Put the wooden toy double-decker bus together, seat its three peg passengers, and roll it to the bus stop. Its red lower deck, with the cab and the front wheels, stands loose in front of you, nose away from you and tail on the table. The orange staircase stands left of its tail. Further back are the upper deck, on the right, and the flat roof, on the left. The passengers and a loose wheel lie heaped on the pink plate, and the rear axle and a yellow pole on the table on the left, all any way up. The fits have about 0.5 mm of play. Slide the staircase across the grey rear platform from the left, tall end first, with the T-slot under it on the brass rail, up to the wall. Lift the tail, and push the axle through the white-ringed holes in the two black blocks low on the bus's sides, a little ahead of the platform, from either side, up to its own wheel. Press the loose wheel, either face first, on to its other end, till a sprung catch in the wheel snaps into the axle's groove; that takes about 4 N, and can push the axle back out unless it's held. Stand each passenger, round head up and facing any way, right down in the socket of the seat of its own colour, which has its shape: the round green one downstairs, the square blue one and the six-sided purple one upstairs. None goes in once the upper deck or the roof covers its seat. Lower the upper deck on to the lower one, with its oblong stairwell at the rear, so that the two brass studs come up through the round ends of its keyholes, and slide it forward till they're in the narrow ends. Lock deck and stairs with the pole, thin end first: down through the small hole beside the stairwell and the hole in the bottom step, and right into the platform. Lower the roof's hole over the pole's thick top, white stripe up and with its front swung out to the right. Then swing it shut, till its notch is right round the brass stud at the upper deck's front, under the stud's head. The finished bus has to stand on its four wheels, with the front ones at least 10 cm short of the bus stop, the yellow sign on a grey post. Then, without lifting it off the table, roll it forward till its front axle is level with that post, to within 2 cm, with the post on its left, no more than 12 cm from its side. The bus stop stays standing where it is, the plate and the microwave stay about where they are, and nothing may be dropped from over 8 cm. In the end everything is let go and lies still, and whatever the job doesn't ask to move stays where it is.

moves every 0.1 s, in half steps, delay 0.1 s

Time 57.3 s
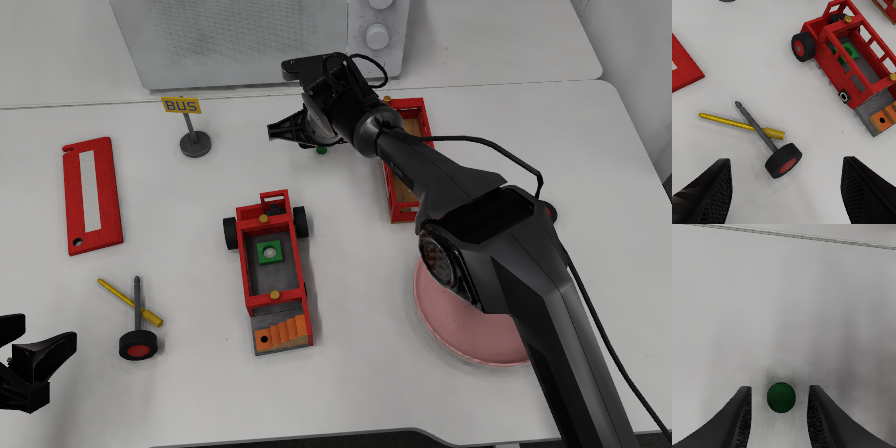C557 R497660396490585551598500519030 L431628302535567566593486465059

R498494502
R498494502
R498496502
R498496502
R500496500
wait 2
R502500502502496498500
R504500502502492498500
R504502502502488500500
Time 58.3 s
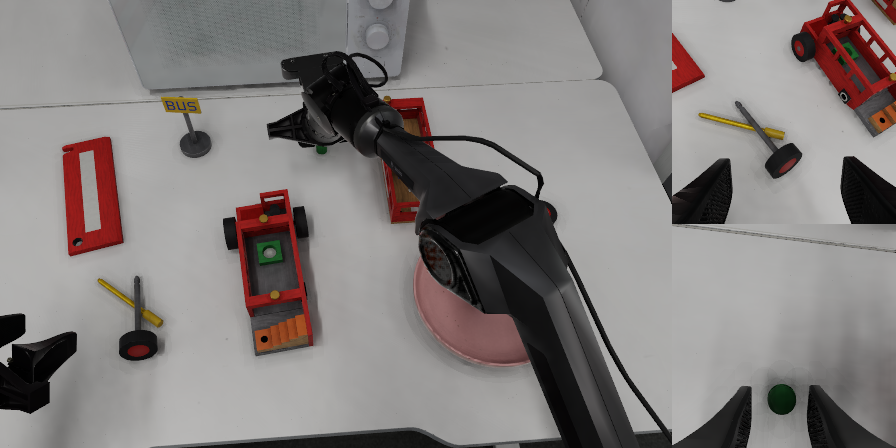C557 R497660396490585552598500519030 L431628302535567566593486465059

R504504502502486500500
R502510502502490500500
R500514500
R498512498
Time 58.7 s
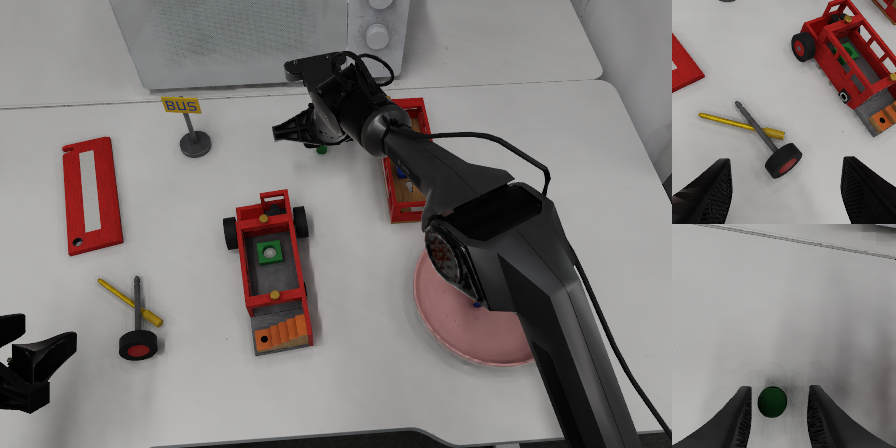C557 R498660397488585552597499524030 L431628302535567566593486465059

R498510498
R498508500
R498506500
R498506500
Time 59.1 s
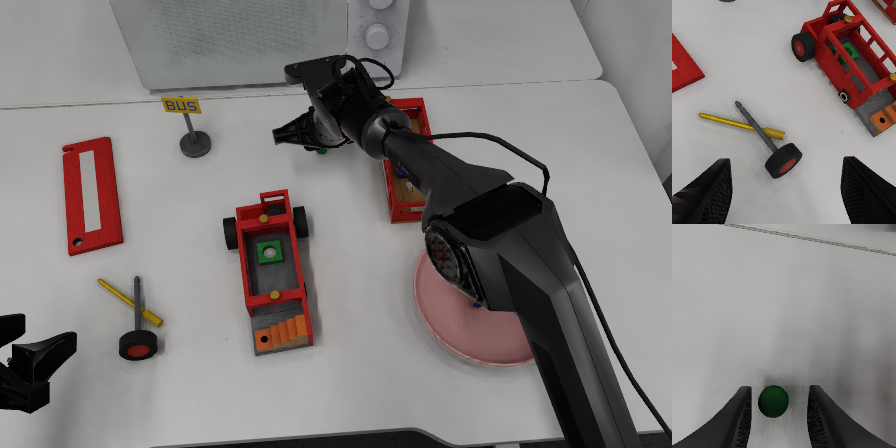C557 R498661397487584552597499525030 L431628302535567566593486465059

R498506500
R498506500
R498506500500500500480
R500506498498500500480
R500506498498500500490
R500506498498500500495
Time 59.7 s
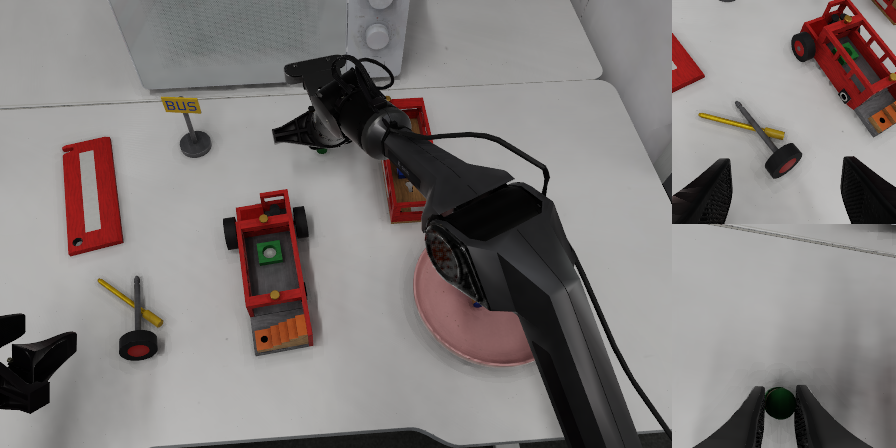C557 R498661397487584552597499525016 L431628302535567566593486465059

R500506498498500500495
R500504498498500500495
R500504498500500500505
R500504498
R500504498
R500504498
R500504498
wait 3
